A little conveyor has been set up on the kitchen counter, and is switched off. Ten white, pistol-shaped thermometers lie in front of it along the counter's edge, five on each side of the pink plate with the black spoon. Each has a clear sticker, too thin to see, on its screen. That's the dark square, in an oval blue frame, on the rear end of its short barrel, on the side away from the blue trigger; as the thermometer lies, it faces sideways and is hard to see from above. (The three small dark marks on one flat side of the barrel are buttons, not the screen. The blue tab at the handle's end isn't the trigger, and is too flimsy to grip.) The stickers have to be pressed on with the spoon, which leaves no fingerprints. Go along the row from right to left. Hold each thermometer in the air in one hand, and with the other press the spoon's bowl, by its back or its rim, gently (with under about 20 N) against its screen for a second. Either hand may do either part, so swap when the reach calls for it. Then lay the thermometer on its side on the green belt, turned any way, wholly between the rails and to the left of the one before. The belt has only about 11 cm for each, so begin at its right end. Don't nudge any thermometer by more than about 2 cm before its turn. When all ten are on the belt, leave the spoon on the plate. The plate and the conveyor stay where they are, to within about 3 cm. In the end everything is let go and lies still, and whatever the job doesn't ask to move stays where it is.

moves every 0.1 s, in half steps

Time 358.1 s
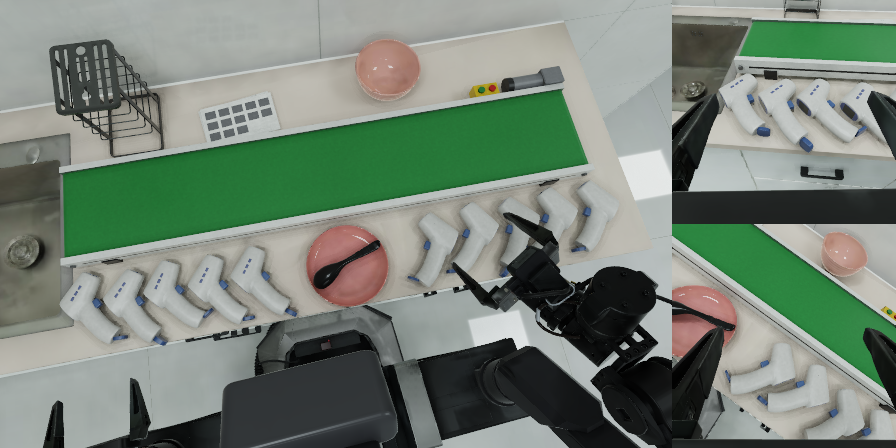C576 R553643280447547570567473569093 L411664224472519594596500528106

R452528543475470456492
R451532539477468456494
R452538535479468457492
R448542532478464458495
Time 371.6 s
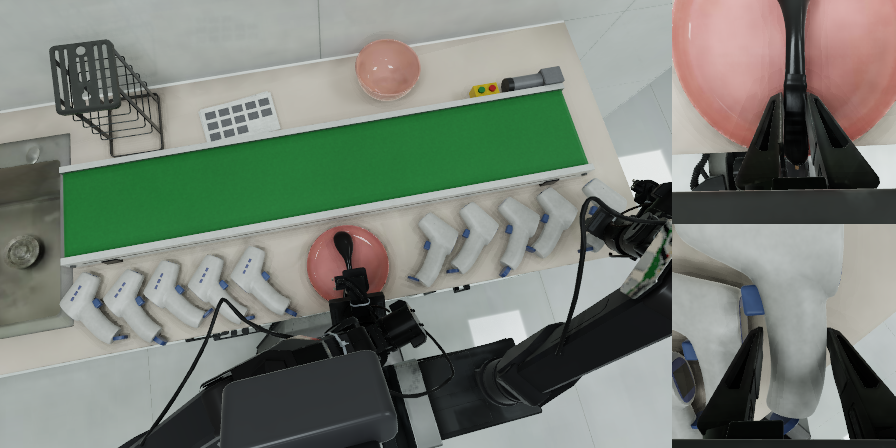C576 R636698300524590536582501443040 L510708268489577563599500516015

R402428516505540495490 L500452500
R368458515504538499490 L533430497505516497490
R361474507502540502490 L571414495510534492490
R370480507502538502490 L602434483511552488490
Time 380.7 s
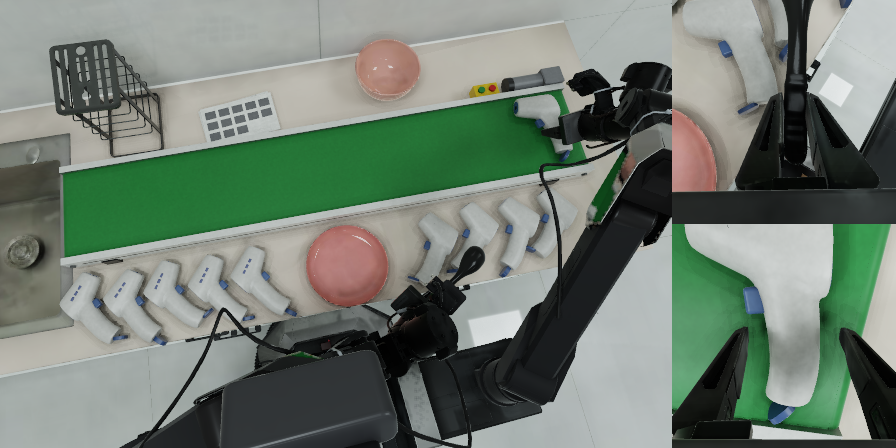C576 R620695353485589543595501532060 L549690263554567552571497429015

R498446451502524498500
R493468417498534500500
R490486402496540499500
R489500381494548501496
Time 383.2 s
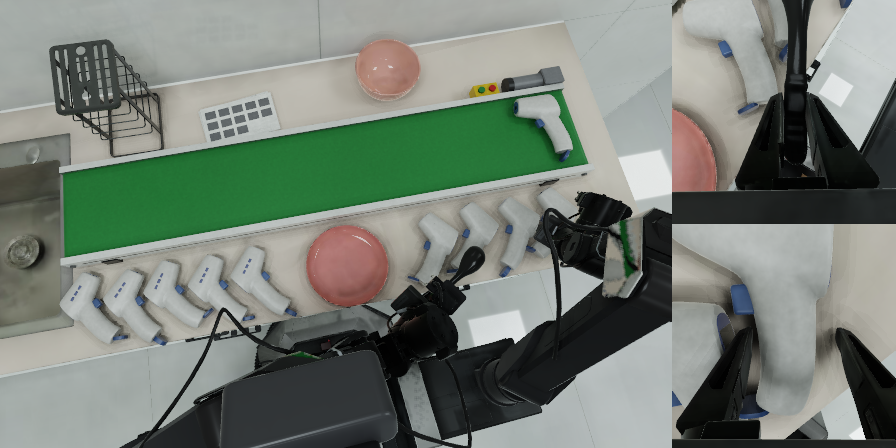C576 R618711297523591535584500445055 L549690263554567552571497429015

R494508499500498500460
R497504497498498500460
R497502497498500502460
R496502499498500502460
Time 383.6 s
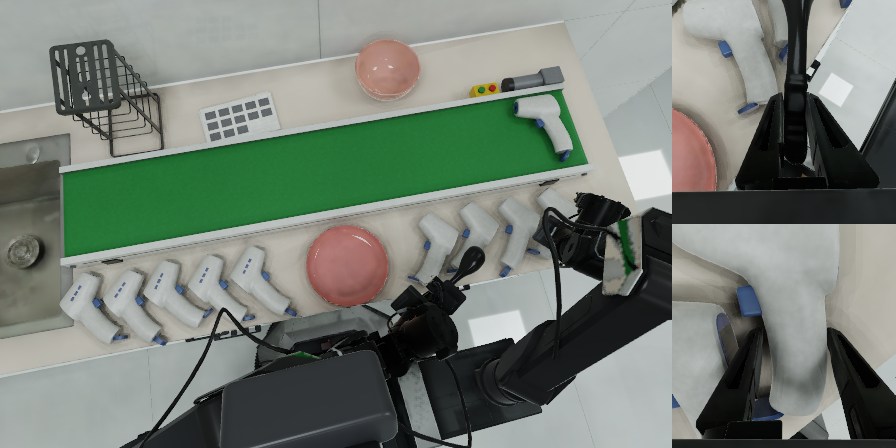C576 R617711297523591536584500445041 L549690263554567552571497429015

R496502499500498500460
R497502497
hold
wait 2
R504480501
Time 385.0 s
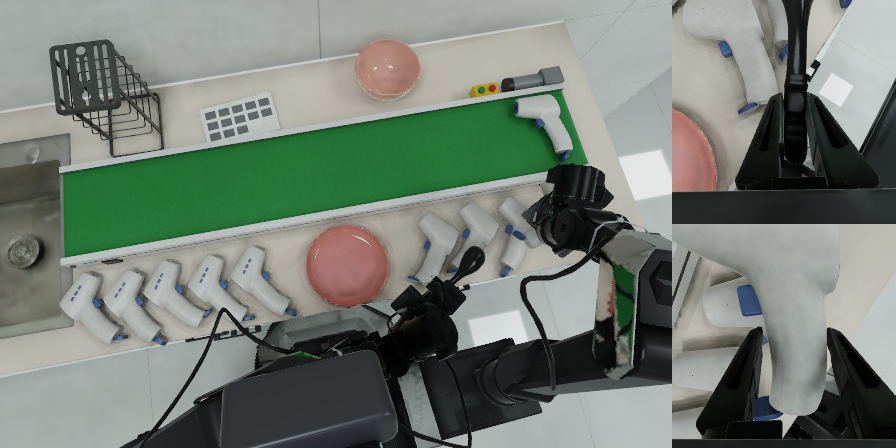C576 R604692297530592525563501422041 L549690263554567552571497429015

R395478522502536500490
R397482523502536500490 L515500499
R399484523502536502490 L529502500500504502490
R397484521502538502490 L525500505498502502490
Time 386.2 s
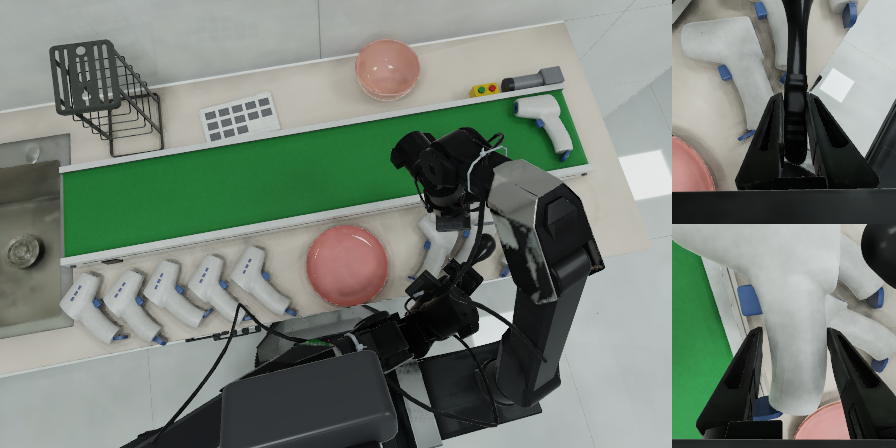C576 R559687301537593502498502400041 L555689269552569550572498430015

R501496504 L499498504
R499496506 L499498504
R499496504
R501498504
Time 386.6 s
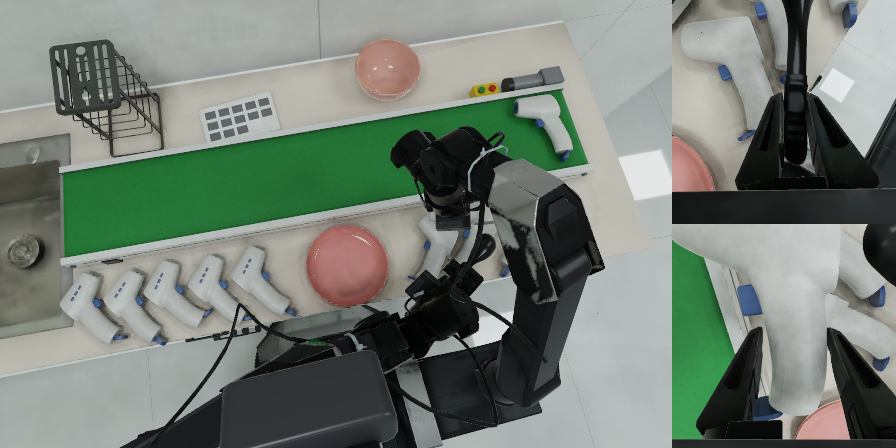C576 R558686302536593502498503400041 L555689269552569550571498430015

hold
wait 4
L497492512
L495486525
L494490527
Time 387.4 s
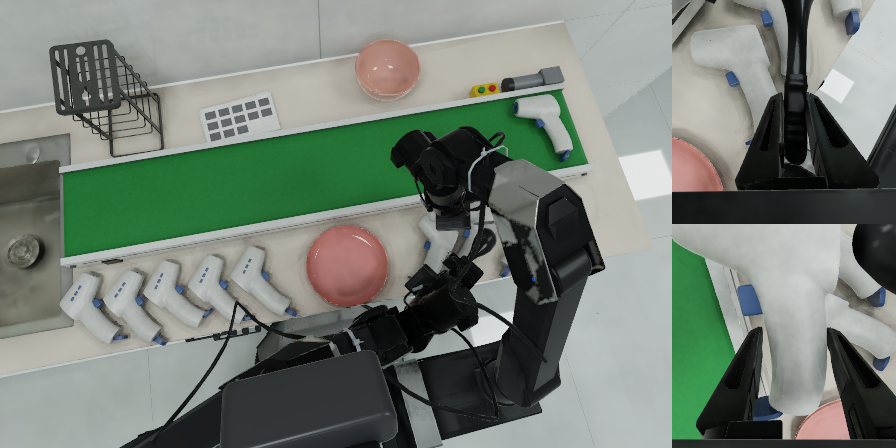C576 R558686302536593502498503400041 L555687272552569551571497430015

L495498522
L497506512
L500506510
L498504518
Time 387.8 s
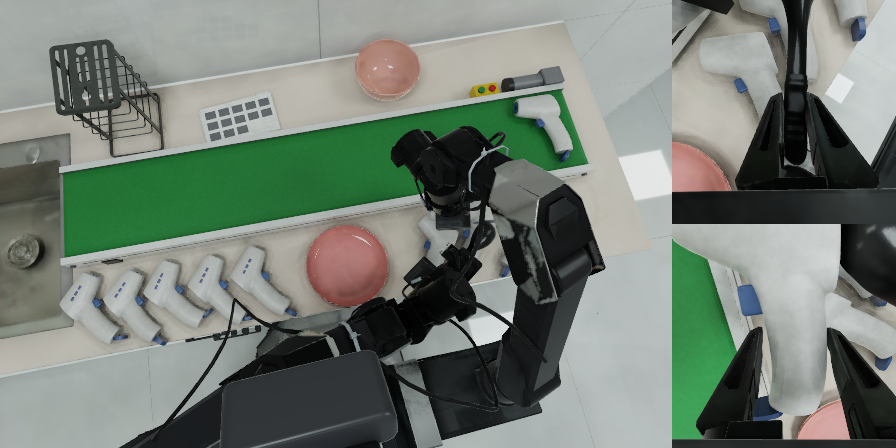C576 R558686302536593503498504400041 L555687274552569550571497430015

L496504526
L497504522
R499500494 L496504518
R497500493 L495502515
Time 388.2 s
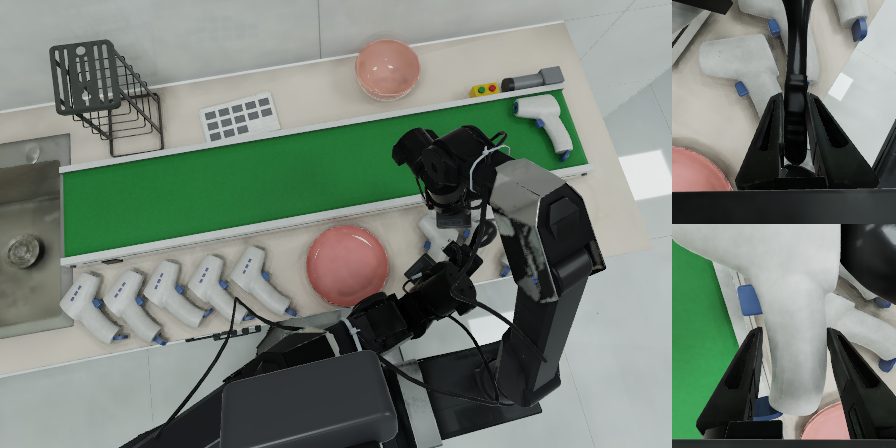C576 R559686303536593504498505400041 L555687275553570549570497428015

R497500493 L495502515
R497500493 L495502515
R497500495 L495502515
R499500496 L495500513
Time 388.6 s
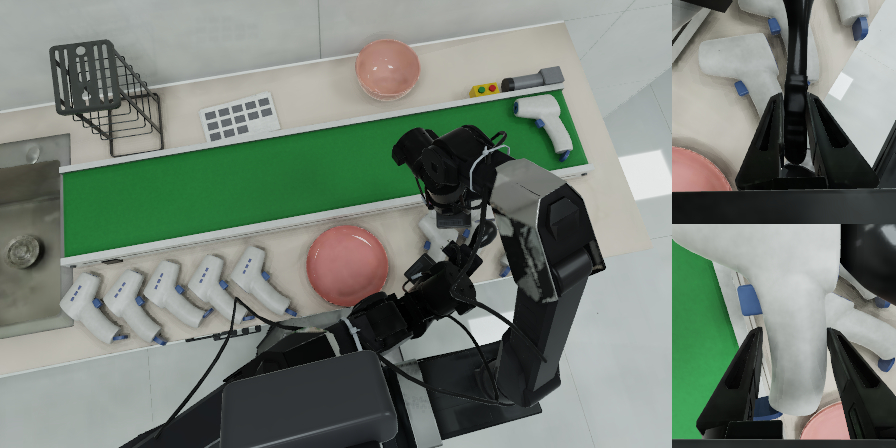C576 R559686303536593504498505400041 L555687275552570548570497428015

R499500496 L495498513
R499500496 L495498513
R499502496 L495498513
R499502496 L495498513
R499502496 L495498513
R499502496 L495498513
R499502496 L496498511
R499502496 L495498495
R499502496 L494498480
L495496468
R504500501 L496496462
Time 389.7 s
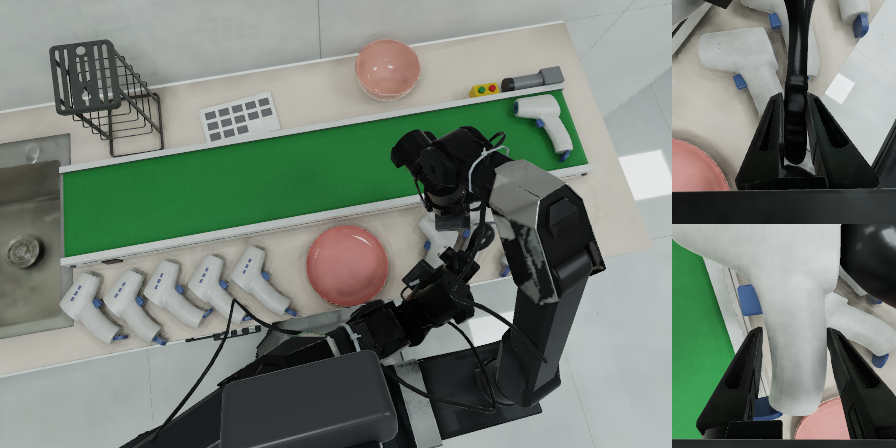C576 R558686301536593502498503400041 L554687273552569551572497431015

R516500522502482498490 L485498464
R526500538504464499490 L475504466
R543500556506452499490 L451510461497502503490
R552500564507442497490 L436512457498500502490
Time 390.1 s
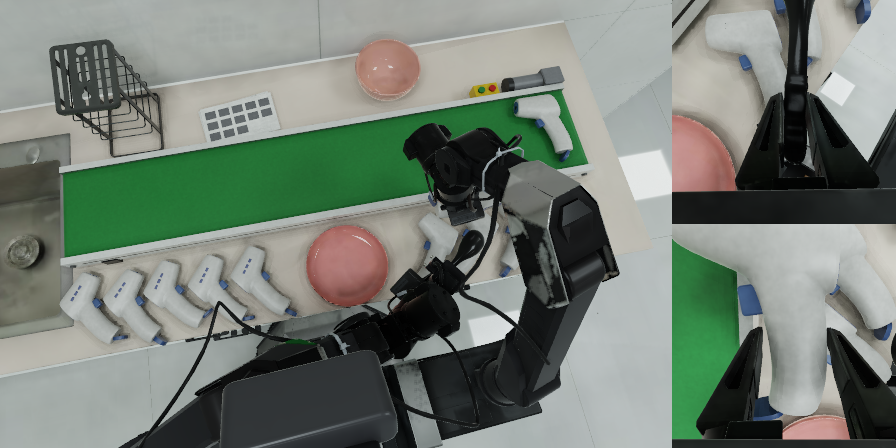C576 R562687306534594509523501403041 L549687270552568552573497431015

R557498569509440498490 L432512455
R555498567507440497490 L434514457
R555498567506440499490 L448512464497502503490
R555498567506440499490 L461510471
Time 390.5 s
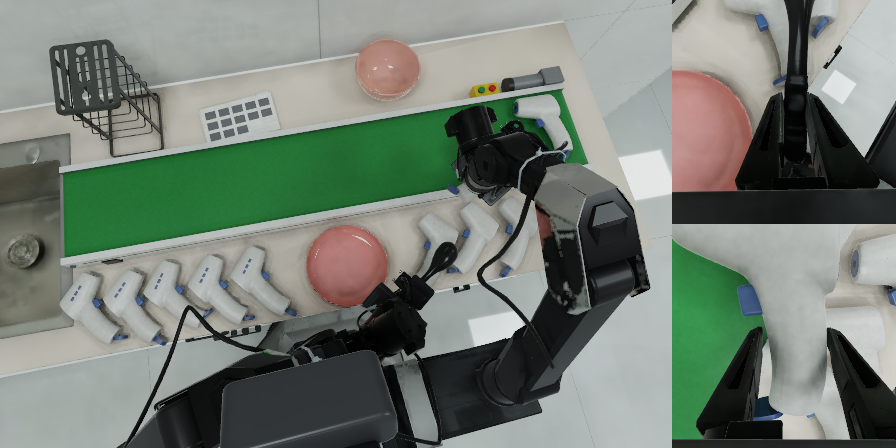C576 R572687320525593527570502429041 L536689264551568552573497432015

R559496568508440500490 L482508480
R559496570508440500490 L493506486
R561496570509440498490 L498504489
R560498572507438497490 L501504488
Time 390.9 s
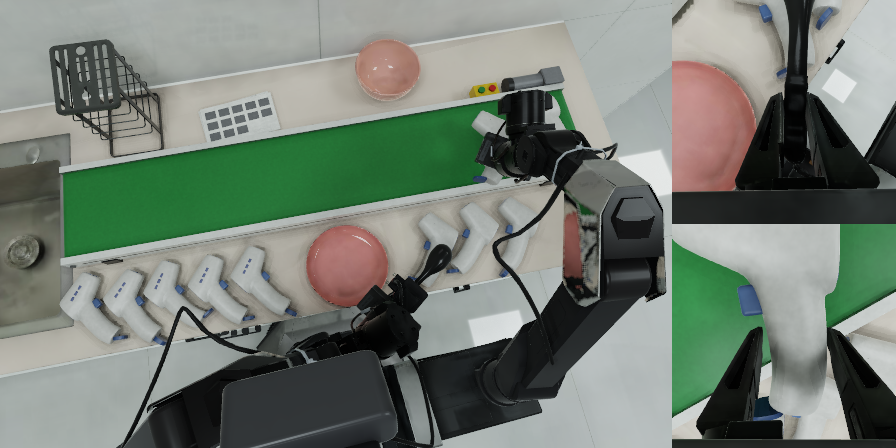C576 R581687330512592537593502464041 L534689263551568552574497432015

R561502577507438497490 L501502488
R563504577509438498490 L501502488
R556526561507454497490 L500502490
R547546549505468497490 L502502492
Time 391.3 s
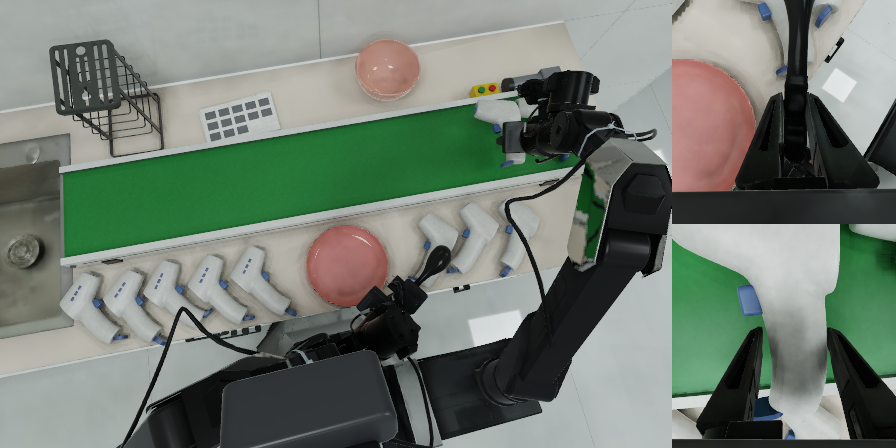C576 R591689342495591541600502508041 L534689263551569552573497432015

R527552528502482498490 L501500494
R517544518 L500500498
R510526510
R509518508
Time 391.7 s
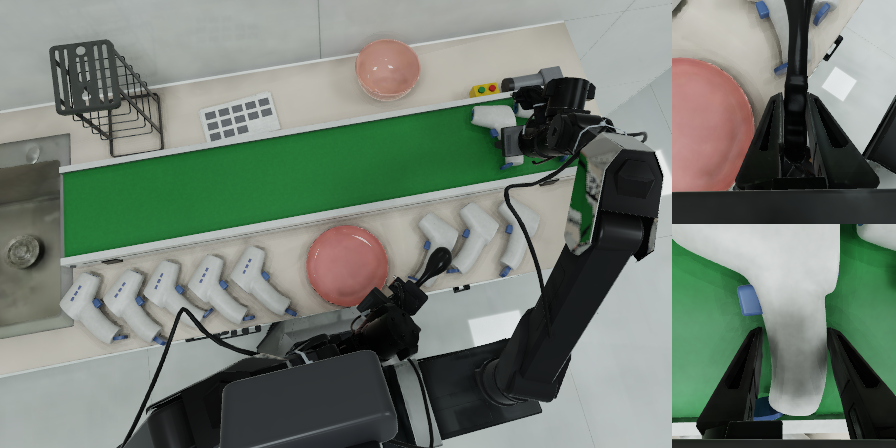C576 R593699345492591540599502516041 L534689262551569552573497432015

R509506508504500499521
R507500508504500499521
R507498508502500498518
R507498506
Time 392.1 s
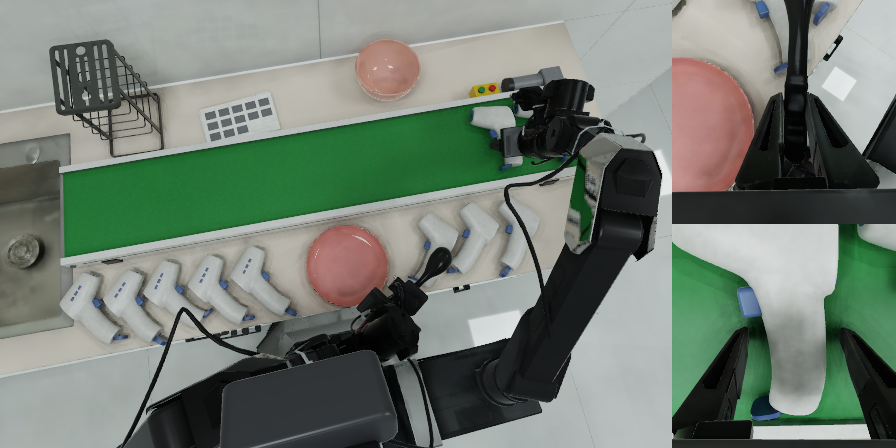C576 R593699345492591540599502516060 L534689262551569552573497432015

R507498508
R507498508
R505498507
R503498505
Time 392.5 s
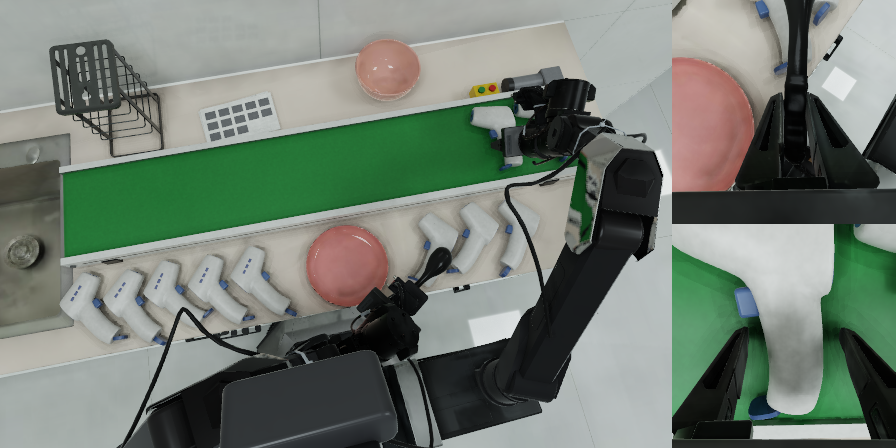C576 R594699346492591541599502516060 L534689262551569551573497432015

hold
hold
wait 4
R500476500
R500452500
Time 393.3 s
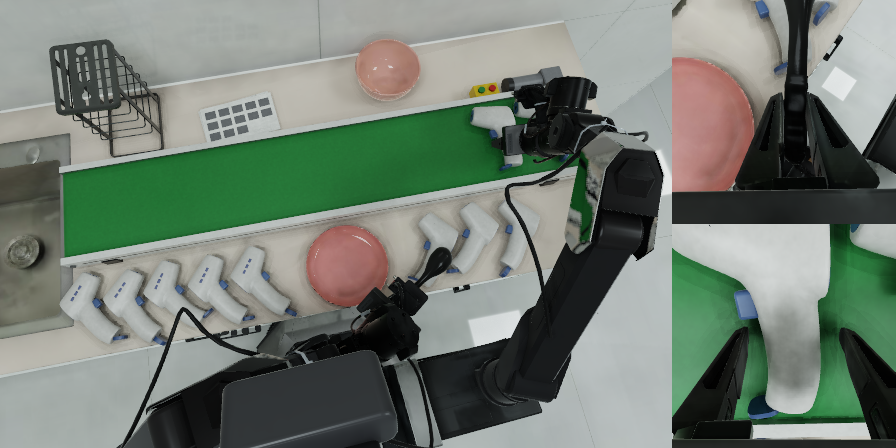C576 R594697346492591540599502516060 L534689262551569551573497432015

R503442458500514500500
R506444417500526498500
R507472371496534499500
R505494354496538499500
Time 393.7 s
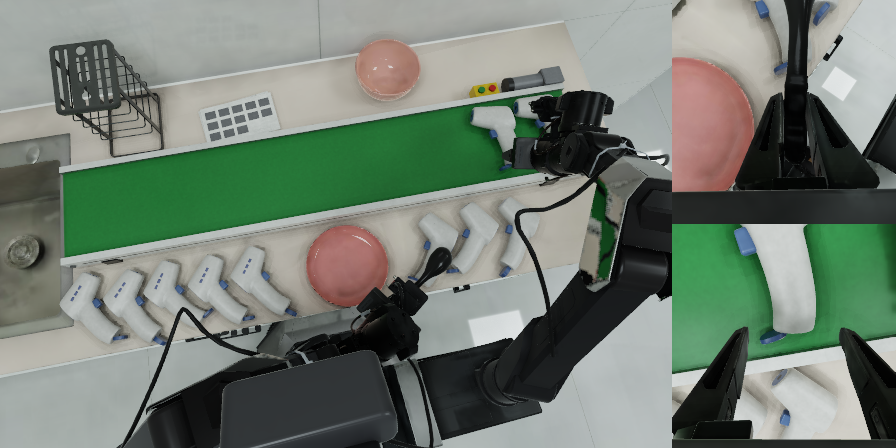C576 R595689330500591541600501497060 L534689262551569551573497432015

R505506342494542501500
R506508340494542501500
R506504358494536499500
R505506372494532499500
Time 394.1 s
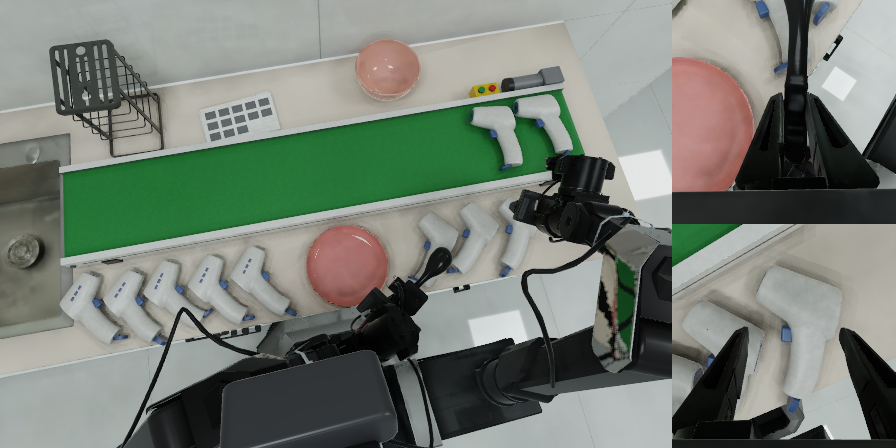C576 R597691305509593536596501472060 L534689262551569551573497432015

R504504407498524500500
R503504429498518500500
R502500464500510500500
R499500484
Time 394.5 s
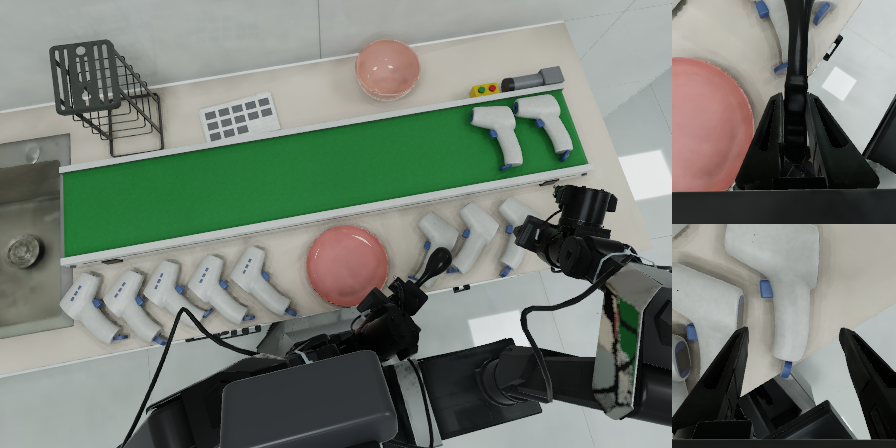C576 R597691291514593534592501460060 L534689262551569551573497432015

R499500494
R499502496
R499502496
R499502496
R499502496
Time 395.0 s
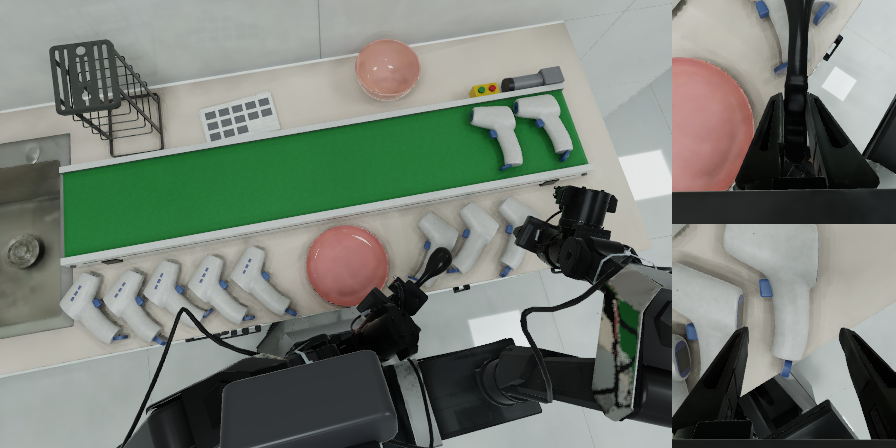C576 R597692291514593534592501460060 L534689262551569551573497432015

hold
hold
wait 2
R500528500
R500554500
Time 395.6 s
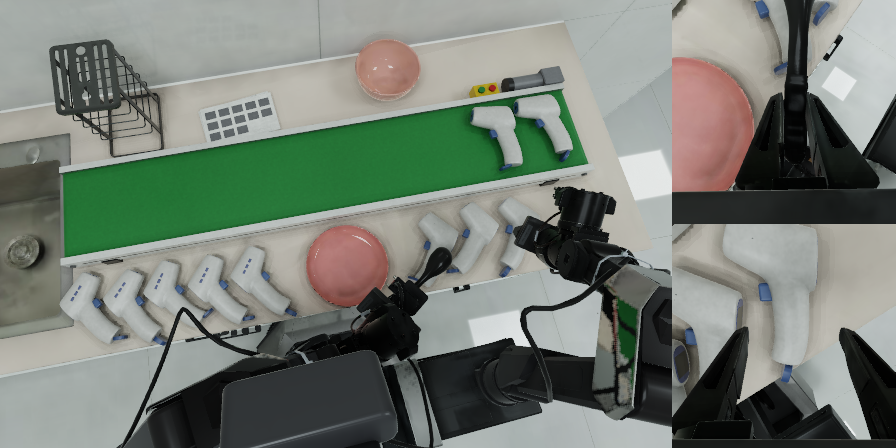C576 R598692292515592535591501459060 L534689262551569551573497432015

R499578494
R497584493
R497572493
R496560491
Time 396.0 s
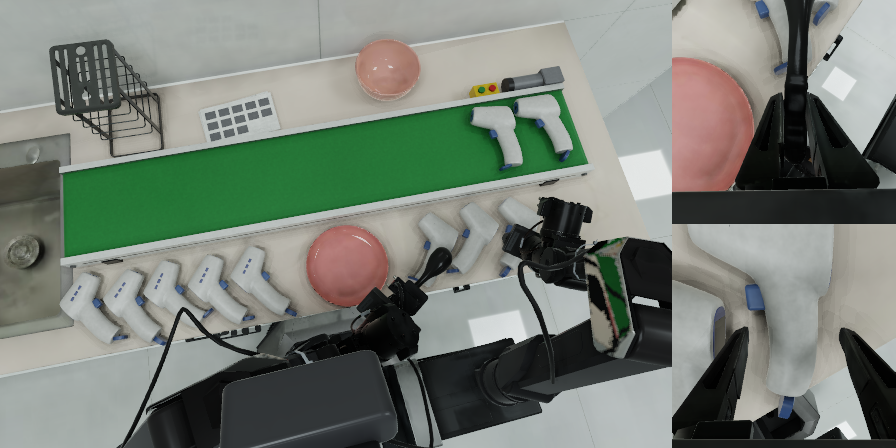C576 R598707292514593535591501459060 L534689262551569551573497432015

R497540493
R497528495
R498514498498498500460
R498506498498498500460
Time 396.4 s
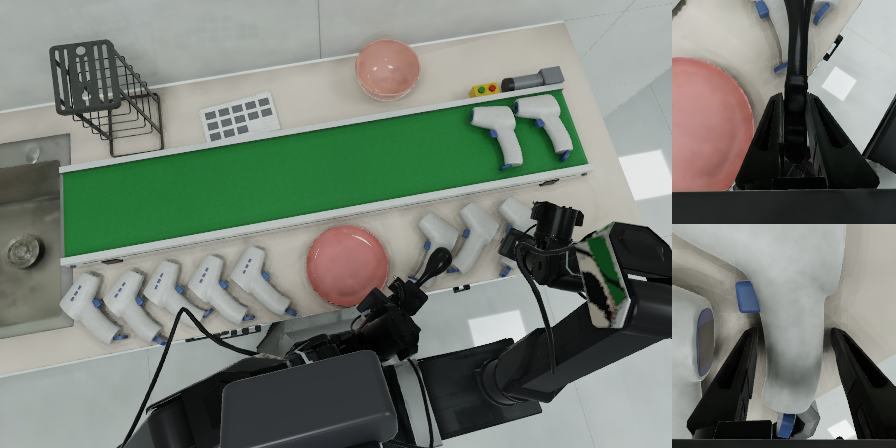C576 R598712291514593534591501459044 L534689262551569551573497432015

R498502500498498500460
R498502500498498500462
R500502502500498500462
R498502500500498500462
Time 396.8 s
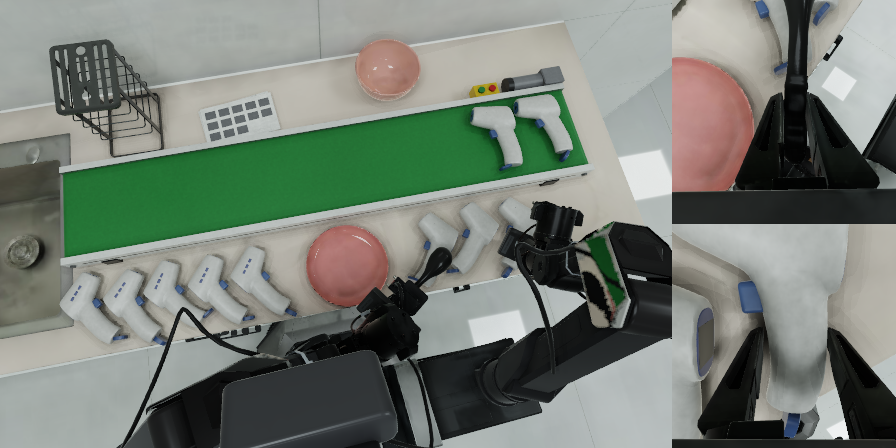C576 R598712291515593534591501459040 L534689262551569551573497432015

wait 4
R498476500
R500448500
R490410506502508500490
R481382521508514500490
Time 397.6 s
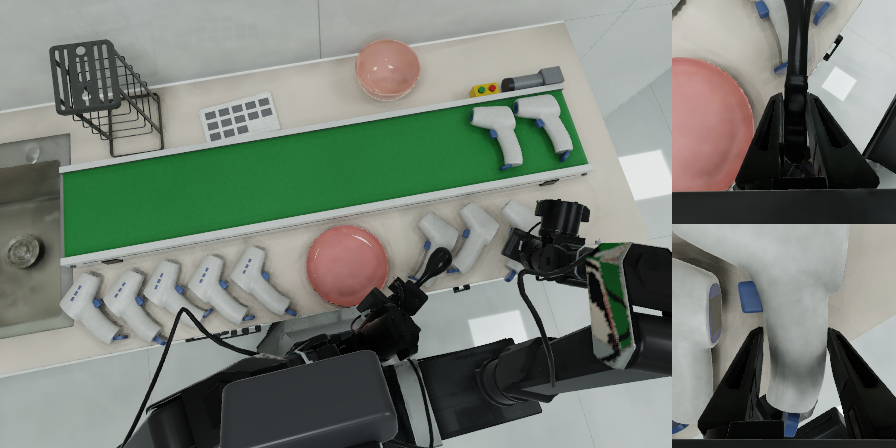C576 R596703288514595528590499457040 L534689262551569551573497432015

R452400531511530498490
R430428538510546500490
R414458537505544503490
R417470535503546503490
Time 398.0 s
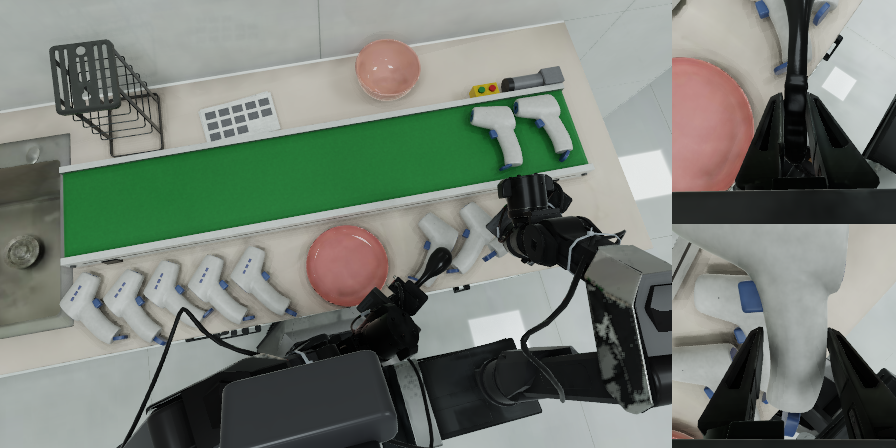C576 R584690293523594525570502429040 L534689262551569551573497432015

R417478535502550502490 L531504500
R417480535502552502490 L559508502498500502490
R417482535502556502490 L567506502495498503490
R415484533501560504490 L554502504495494503490
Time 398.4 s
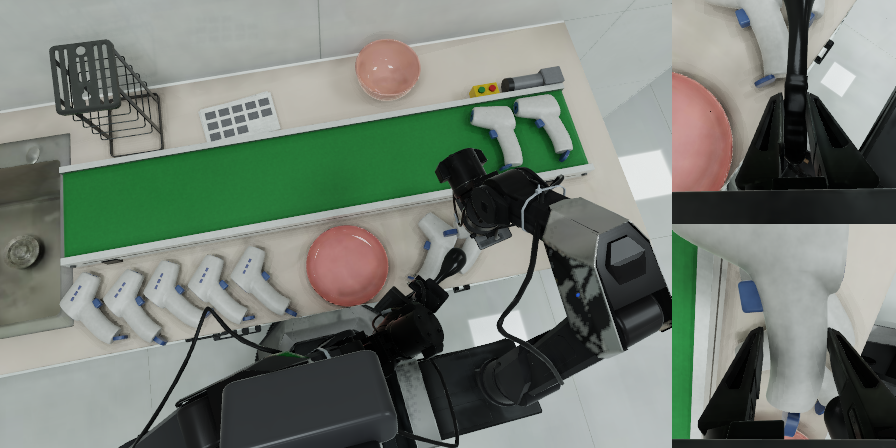C576 R568687298529595514534503406040 L543691262548572550574497433015

R420488530499556504490 L546492516498494502490
R427490525499552504490 L542486525500494500490
R445494519502540502490 L534486534
R458496514502528502490 L528490539
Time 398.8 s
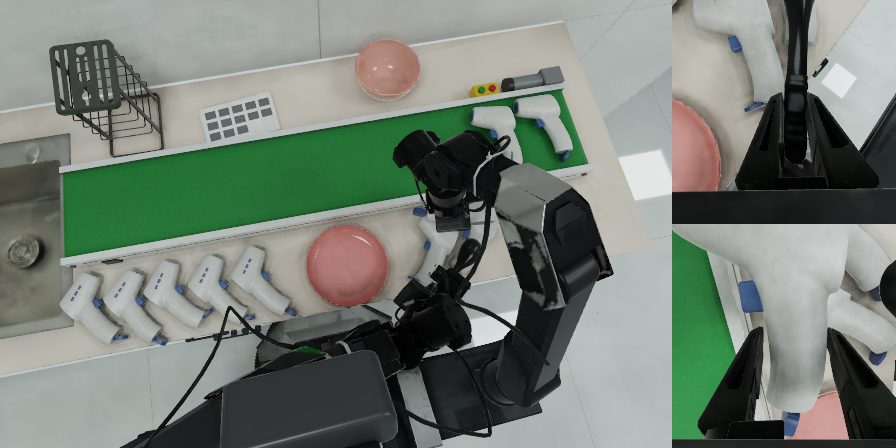C576 R556687302531595503501503400040 L550689266547572551576497435015

R478496508502514502490 L514494528
R492494507 L505498515
R500494502
R500494502
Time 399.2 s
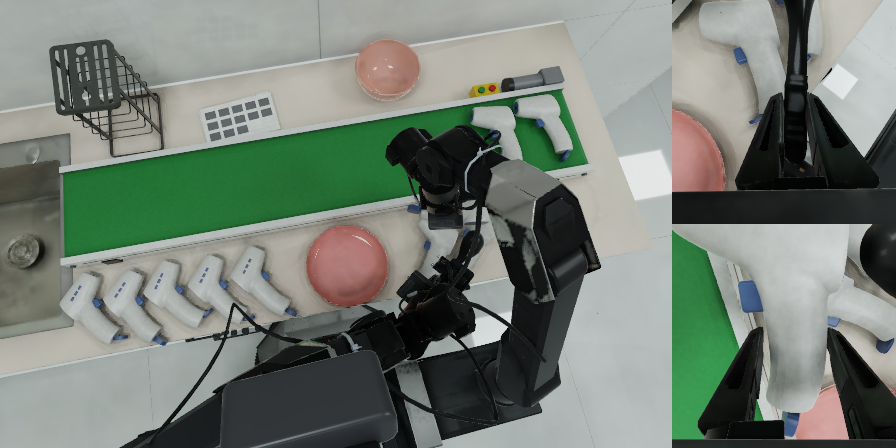C576 R554687302530595502498503400040 L551689269546572552576497436015

R500494502
R500494502
R500494502
R500496502
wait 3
L501494506
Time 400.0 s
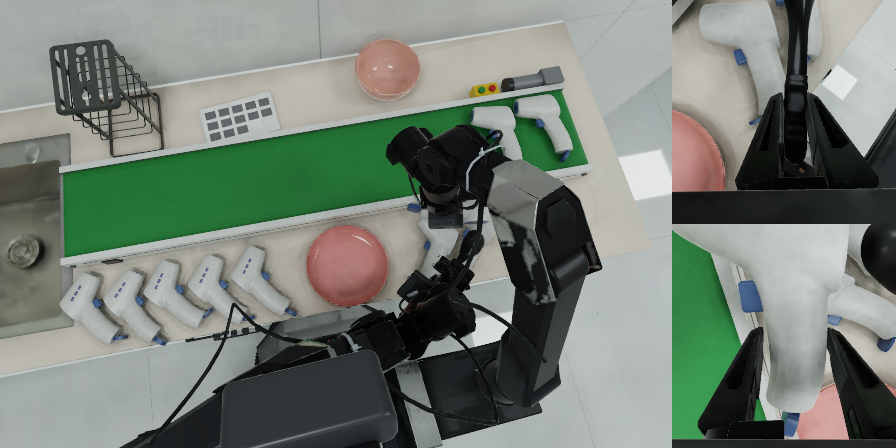C576 R554686303530595503498504400040 L551688269546572552576497435015

L499492514
L498494518
L496500520
L497502516
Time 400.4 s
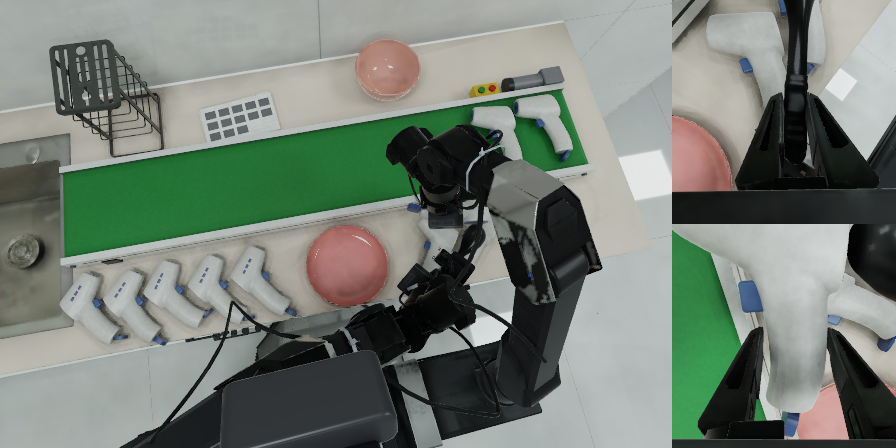C576 R554686303530595503498504400040 L551687272547572552576497435015

L499502514
L500500520
L499502524
L498502520
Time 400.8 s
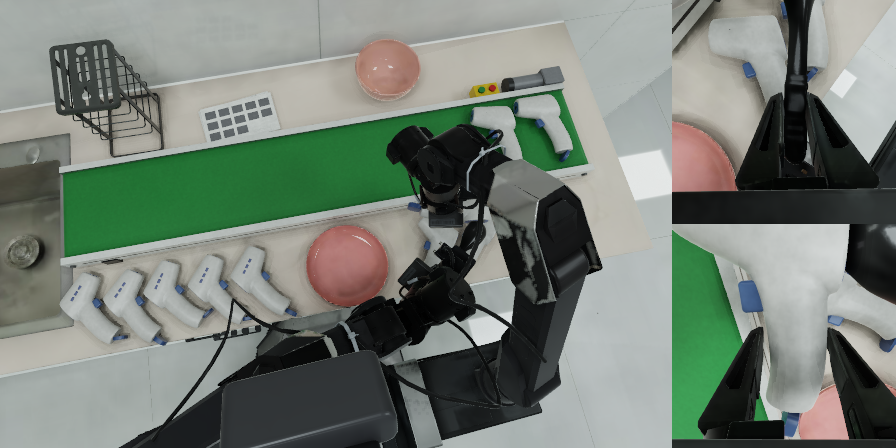C576 R554686303530595504498505400040 L551687274547573550575497434015

L497502516
R499500494 L497500514
R499500496 L497500514
R501500496 L495500513
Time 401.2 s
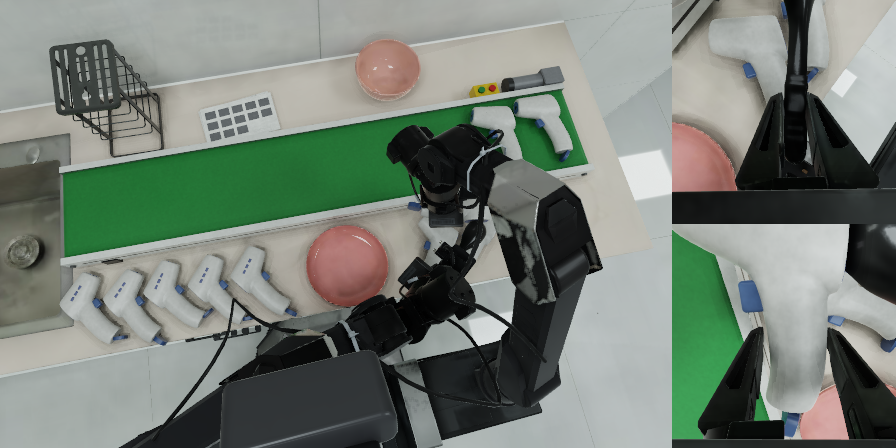C576 R554686303530595504497505400040 L551688274547573550575497434015

R499500496 L495500513
L497500512
L496498511
L497498512
L498498510
L498498510
L498496510
L498496510
L498496510
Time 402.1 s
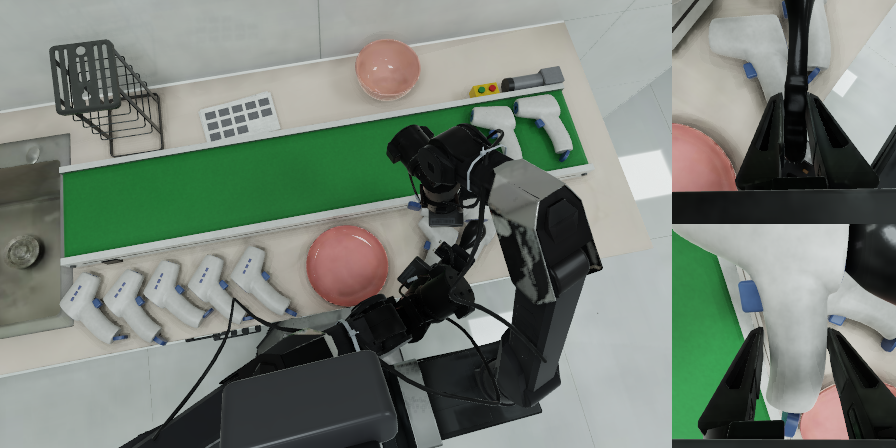C576 R554686303530595504498505400040 L551688274547573550575497434015

L496496491
L493496476
L493494464
R505500505 L494494460
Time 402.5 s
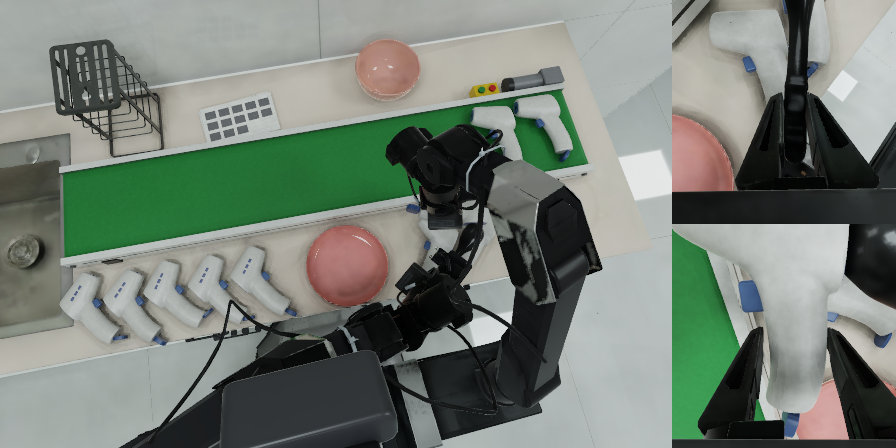C576 R553686302529596502497503400040 L550688272546571552577497436015

R509502522503482497490 L484498462
R515502536503464497490 L471506465
R520504551504446499490 L444508463497502503490
R526502559506434499490 L428506462
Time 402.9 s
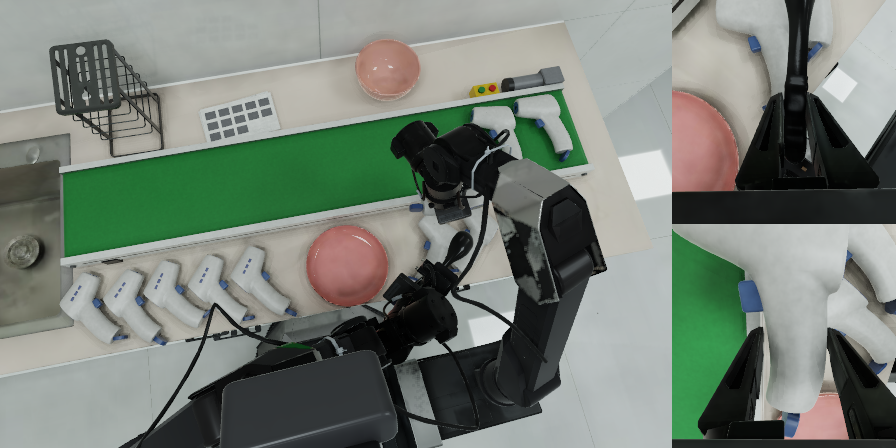C576 R555686308528595511530502405040 L543688268547571553577497436015

R529500564509430498490 L415506459497500503490
R529500564507432497490 L411508458
R527500563507434497490 L419510458497500503490
R527502563506432499490 L426510462
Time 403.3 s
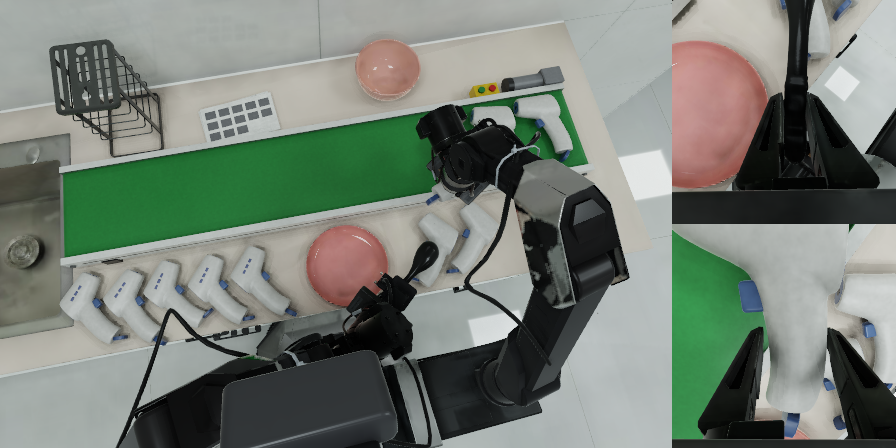C576 R559687320519595526575503434040 L527688262546571554578497438015

R527500563506432499490 L446508468
R529500564507434497490 L458508475497500503490
R529500564509432498490 L479506481
R529502566506432499490 L493504486
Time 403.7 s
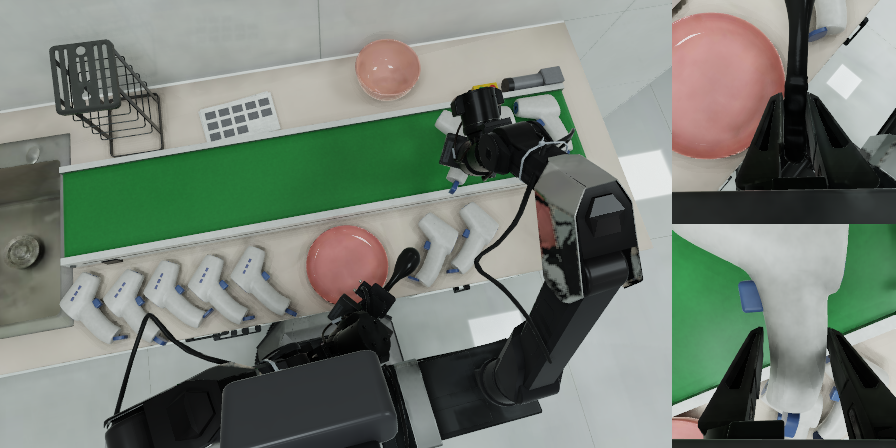C576 R563687331504594534598503482040 L521689260544572554579497439015

R531504566504432499490 L499502487
R530504568506432499490 L499502487
R530524560506444499490 L498504489
R529546553505454497490 L500504490
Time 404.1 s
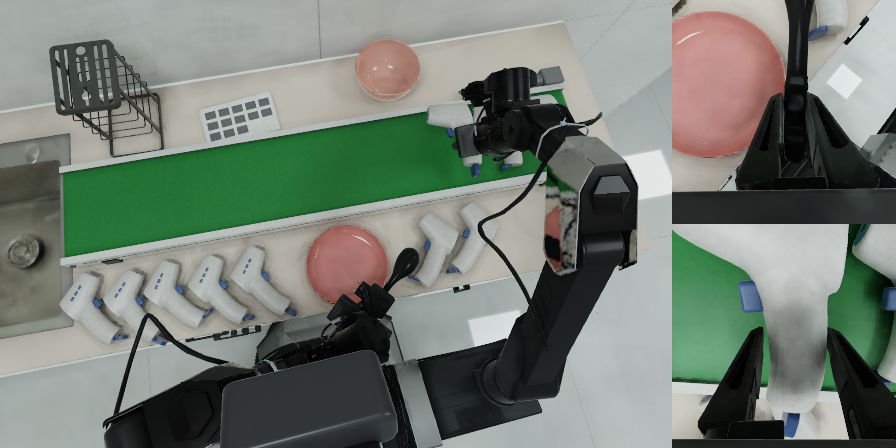C576 R568690341488593534596502529040 L520689260544572554579497439015

R521554533502476498490 L500502490
R514552519 L502500492
R508534510 L501500496
R505522505
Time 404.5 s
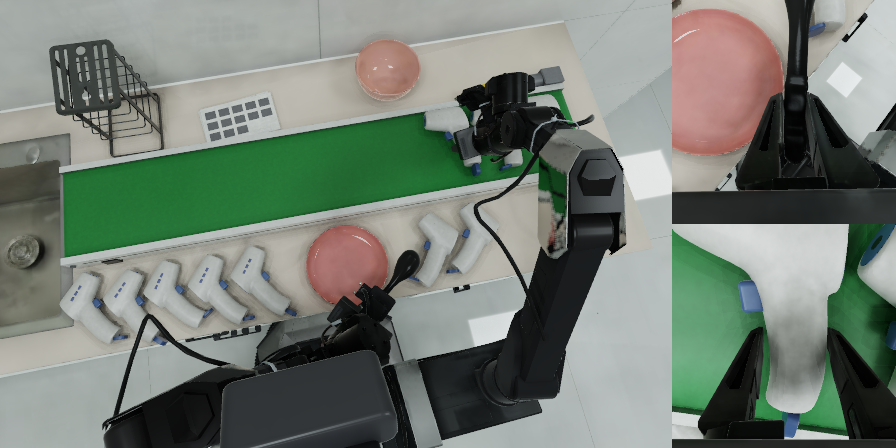C576 R569698344486593533594502535040 L520689259544572553579497438015

R505510505504500499522
R505504507504500499522
R505498507502500498519
R505500505
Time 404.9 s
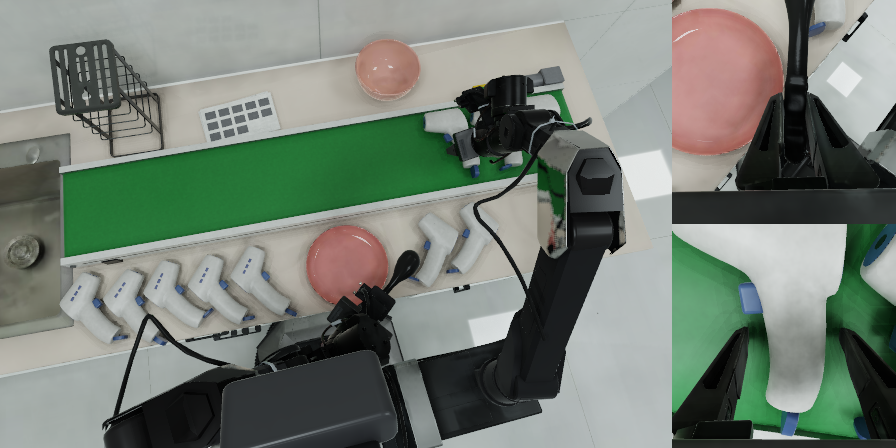C576 R569699344486593534594501535060 L520689259544572553579497438015

R505500505
R505500507
R503500505
R503498503
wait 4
R500478500
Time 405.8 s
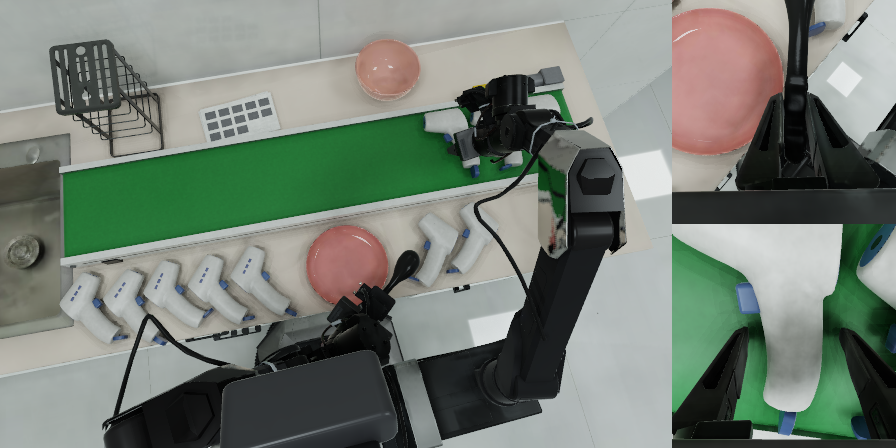C576 R570699344486593534594501535060 L520689259544572553579497438015

R500458500
R502446474502514500500
R504442446504528501500
R503464402502540500500
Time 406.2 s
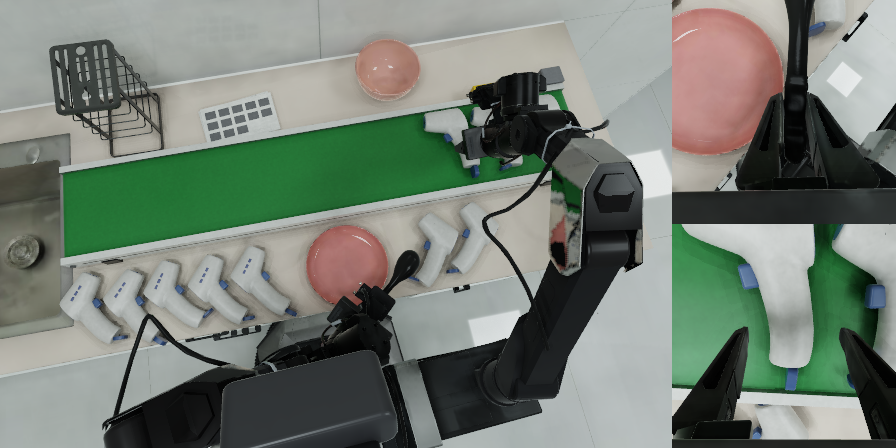C576 R572690338492592538598501520060 L520689259544572553579497438015

R499488379502548500500
R499504363500552500495
R499510361498552498495
R499508363500550498495
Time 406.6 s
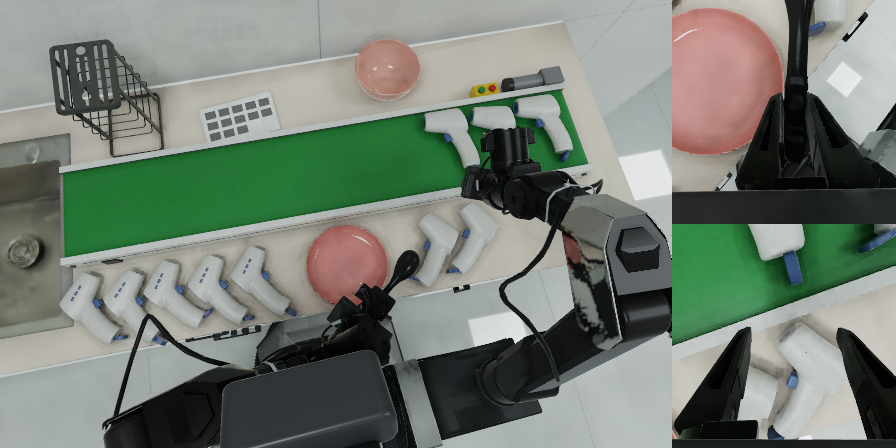C576 R573690317506592539599500485056 L520689259544572553579497438015

R500508365500550500500
R502506378500544500500
R501506392500538500500
R499506418500526500500
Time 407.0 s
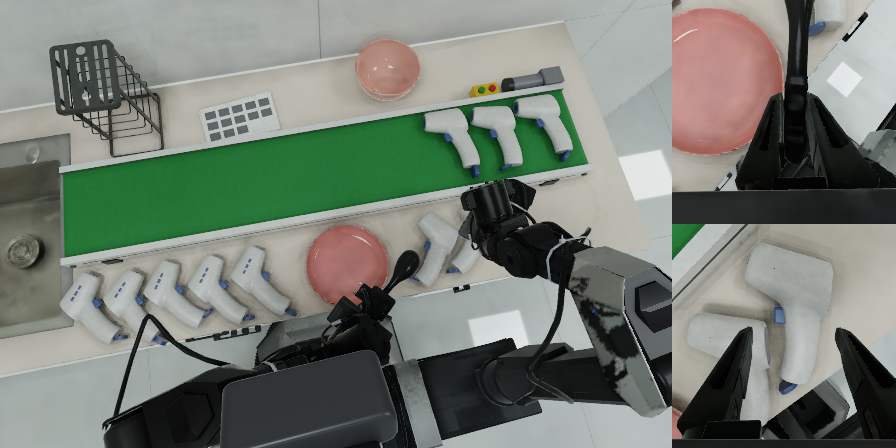C576 R573691293520591536586502449054 L520689259544572553579497438015

R499506438498516500500
R499504467498508500500
R499502484
R501502494
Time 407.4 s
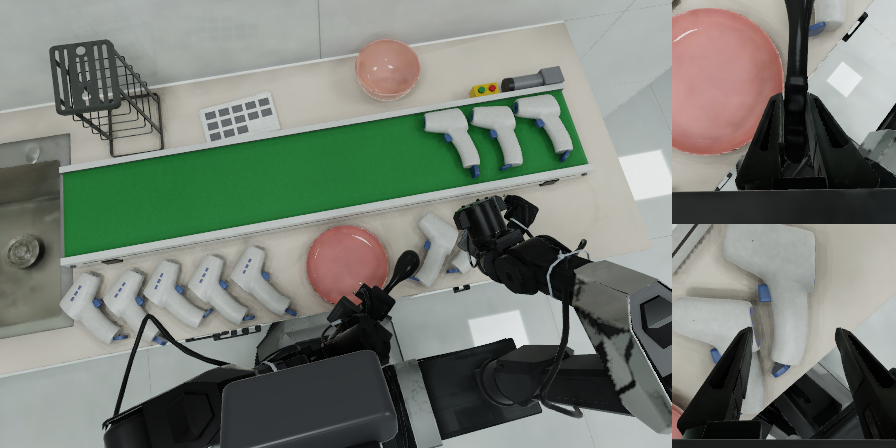C576 R573691288522591535583502444054 L520689259544572553579497438015

R501502494
R501502494
R501502494
R501502496
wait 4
R500528500
